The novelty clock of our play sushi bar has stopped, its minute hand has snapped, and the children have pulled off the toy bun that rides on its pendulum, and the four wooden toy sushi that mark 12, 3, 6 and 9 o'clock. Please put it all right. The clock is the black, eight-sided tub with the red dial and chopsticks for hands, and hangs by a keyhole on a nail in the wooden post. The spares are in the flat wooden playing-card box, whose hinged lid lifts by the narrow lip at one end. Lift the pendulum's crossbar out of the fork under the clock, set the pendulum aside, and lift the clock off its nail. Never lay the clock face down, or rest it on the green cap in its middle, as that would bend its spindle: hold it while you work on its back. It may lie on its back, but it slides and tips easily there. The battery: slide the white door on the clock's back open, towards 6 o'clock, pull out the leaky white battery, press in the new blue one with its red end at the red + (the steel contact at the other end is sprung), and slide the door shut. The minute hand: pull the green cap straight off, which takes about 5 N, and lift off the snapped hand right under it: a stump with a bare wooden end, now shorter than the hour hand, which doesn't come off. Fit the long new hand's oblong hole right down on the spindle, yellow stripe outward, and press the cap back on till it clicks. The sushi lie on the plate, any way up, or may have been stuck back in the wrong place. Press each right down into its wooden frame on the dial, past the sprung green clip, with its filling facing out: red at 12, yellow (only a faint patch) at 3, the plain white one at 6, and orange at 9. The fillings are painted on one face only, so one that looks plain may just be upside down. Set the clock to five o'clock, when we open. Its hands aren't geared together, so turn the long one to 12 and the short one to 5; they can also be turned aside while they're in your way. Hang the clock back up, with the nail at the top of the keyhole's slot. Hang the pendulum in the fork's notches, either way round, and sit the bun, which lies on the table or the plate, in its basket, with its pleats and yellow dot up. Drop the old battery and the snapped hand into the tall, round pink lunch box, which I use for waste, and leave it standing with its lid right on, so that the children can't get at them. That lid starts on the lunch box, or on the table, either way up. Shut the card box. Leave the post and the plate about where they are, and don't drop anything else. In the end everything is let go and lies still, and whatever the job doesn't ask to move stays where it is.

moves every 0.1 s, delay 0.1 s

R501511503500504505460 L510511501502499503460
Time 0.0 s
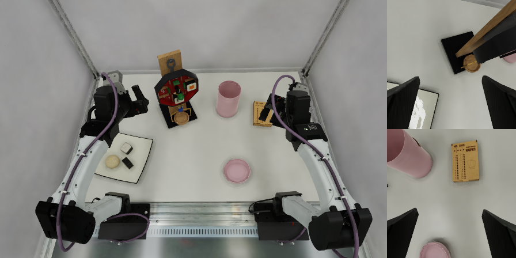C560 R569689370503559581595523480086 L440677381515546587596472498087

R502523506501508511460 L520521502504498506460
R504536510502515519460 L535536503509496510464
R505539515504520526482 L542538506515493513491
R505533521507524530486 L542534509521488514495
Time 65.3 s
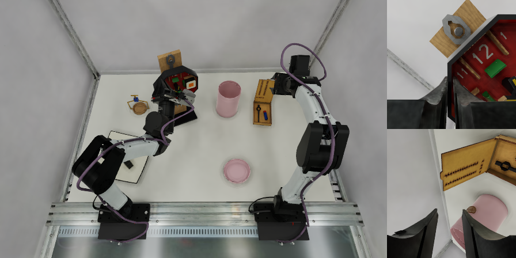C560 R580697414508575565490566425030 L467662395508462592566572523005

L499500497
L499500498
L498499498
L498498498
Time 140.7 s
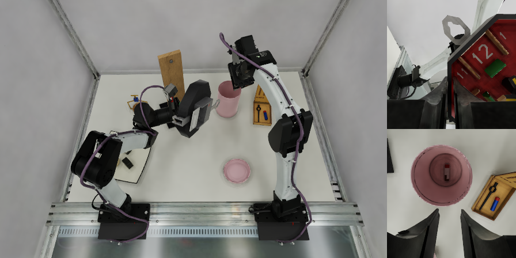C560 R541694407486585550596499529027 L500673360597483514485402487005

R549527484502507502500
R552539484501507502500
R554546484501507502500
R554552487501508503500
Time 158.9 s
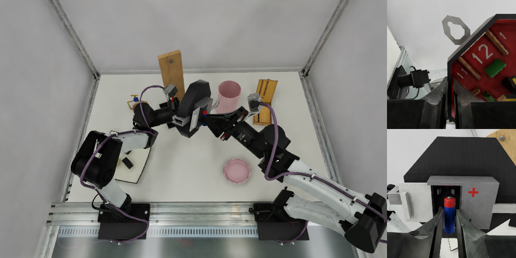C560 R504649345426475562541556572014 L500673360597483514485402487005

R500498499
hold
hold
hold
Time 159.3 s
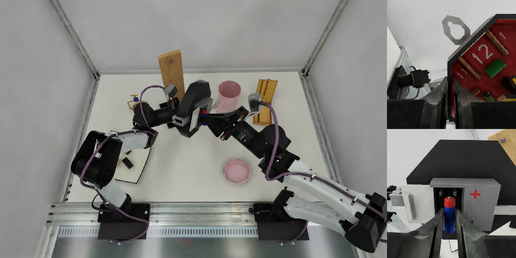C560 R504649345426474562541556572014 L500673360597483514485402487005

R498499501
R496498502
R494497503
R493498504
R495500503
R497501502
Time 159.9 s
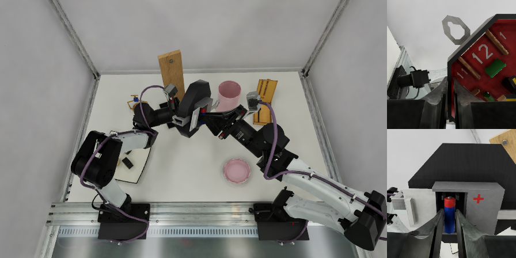C560 R502647346426474562541556572014 L500673360597483514485402487005

R498501501
hold
hold
R499501501
R499501501
R499501501
hold
R499501501
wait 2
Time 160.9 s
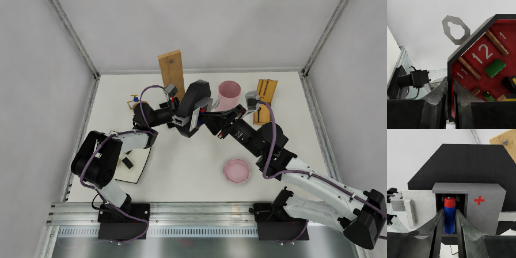C560 R502647346426474562541556572014 L500673360597483514485402487005

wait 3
R498501501
R496501502501500501490
R494501503
R493500503
R493500503502502503490
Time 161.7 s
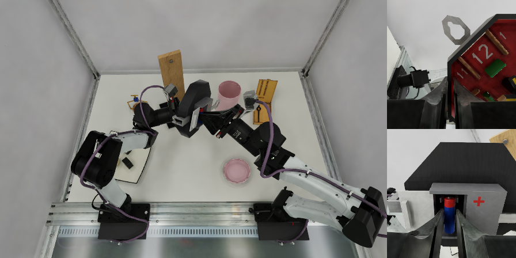C560 R500648347426474562541556572014 L500673360597483514485402487005

R493500503502502504490
R492502503502503505490
R492503503503504505490
R491504502503504506490 L501500498
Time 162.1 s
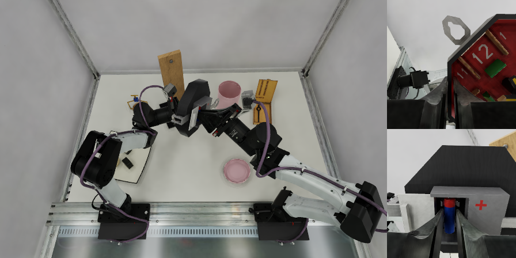C560 R498647349430470565542556571014 L499673361597483516485402488005

R492504501504504507490 L502500497
R494505499503501505490 L502501496
R494506497502499503490 L502502495
R495507495501497501490 L503502493502503501496
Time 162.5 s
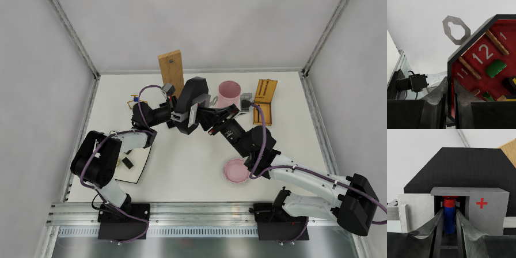C560 R497646351436464568543556571014 L499673363597482519484402489005

R495507494501497500490 L503502493502503501496
R495507494500497500490 L503502493502503501496
R495507494500496500490 L503502493502503501496
R495507494500496499490 L503503493502503501496
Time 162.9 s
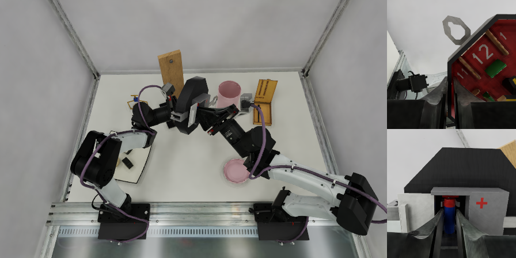C560 R497646351436464568544556571014 L499672363597482519484402489005

R495507494500496499490 L503502493502503501496
R495507494500496500490 L503502493502503501496
R495507494500496500490 L503503493502503501496
R495508494500496499490 L503502493502503501496
R495508494500496499490 L503503493502503501496
R495507494500496499490 L503503493502503501496
R500500491501496501514 L503503493502503501496
R505493488503496503508 L503503493502503501496
R505494489502496503507 L503503493502503501496
R504496490502496502500 L503503494502502501496
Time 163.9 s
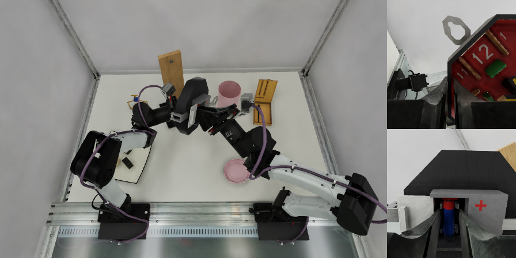C560 R497646350437463568543555571022 L499672362597482518484402489005

R504497491501496502500 L502503496
R504497492501496502500 L501503497
R504497492501496502500 L501503497
R504498493501496502500 L500503497
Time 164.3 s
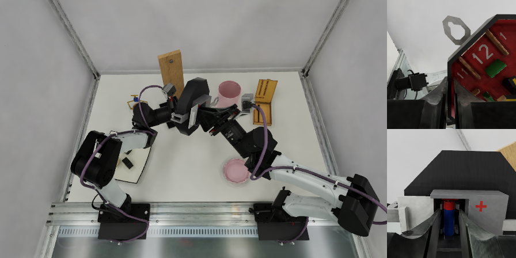C560 R498646350436463568543555571022 L500672362597482517483402489005

R504498494501496502500 L500503498
R503498494501496501500 L500503498
R503498493501496501500 L500503498
R504498494501496501500 L500503498
R504498494501496501500 L500503498
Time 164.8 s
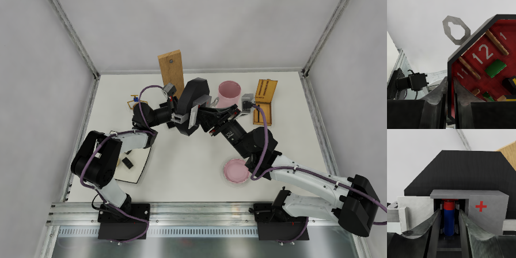C560 R498646350436463567543555571022 L500672361597482517483402488005

R504498495501496501500 L500503498
R504498496500496501500 L500503498
R505498496500497502500 L500503498
R506498496500497502500 L500503498
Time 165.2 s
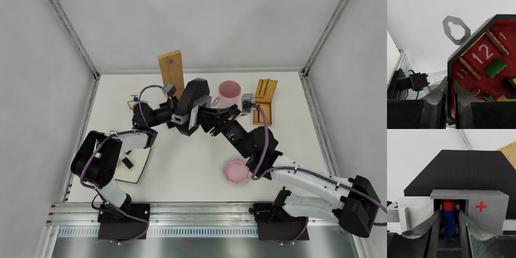C560 R498646349435464567543555572022 L500672361597482517484402487005

R507498497500498502500 L500502498
R513498494 L500502498
R519497491
R524497489
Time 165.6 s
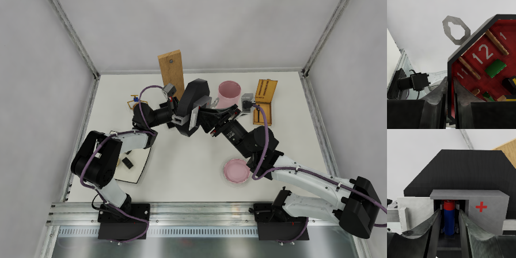C560 R499646348433465566542555572022 L500673361597482516484402486005

R526497489
R521499488499499501500 L498499502
R513510486497498498500 L498496505497499499496
R502515481494497494500 L498496505497498499496
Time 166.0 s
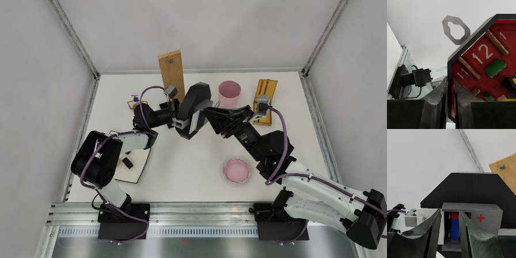C560 R507639344436457564539554575022 L500674359598483513485402485005

R493519478493497492500 L498496506497498499496
R489522483492498492500 L499495507497497498496
R490520487493500492500 L498495507497497498496
R494515492495502493500 L499495507497497498496
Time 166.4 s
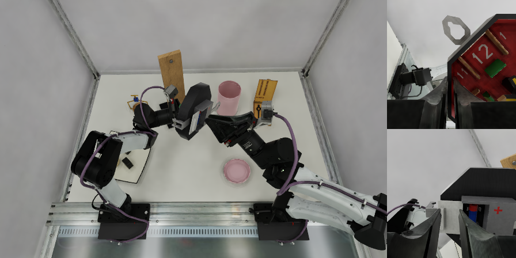C560 R506638336433458562536555576022 L500674359598484512485402486005

R494511491496502493500 L498495507497497498496
R496508493497502494500 L498495507497497498496
R495507496497502495500 L498495507497497498496
R494508500498502495500 L498495507497497498496
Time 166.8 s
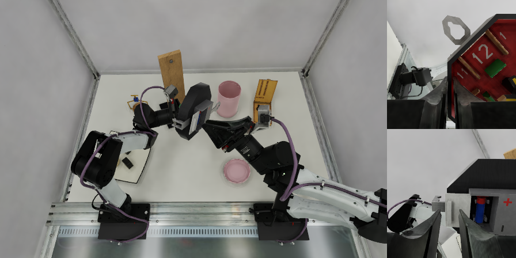C560 R504638333432461562537555575022 L500674359598484512485402486005

R493509501498502495500 L498495507497497498496
R492509502498501495500 L499495507498497498496
R489510502498501495500 L499495506498497498496
R488510503498500496500 L500495505498498498496
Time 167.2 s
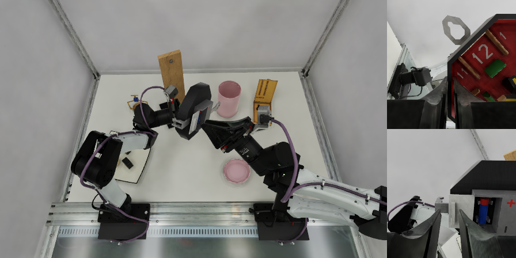C560 R503637332433462564538556574022 L500674359598483513485402486005

R490510502498500496500 L500496505
R495507502499500497500 L500496505
R498504500 L500496504
R499503499 L500496505
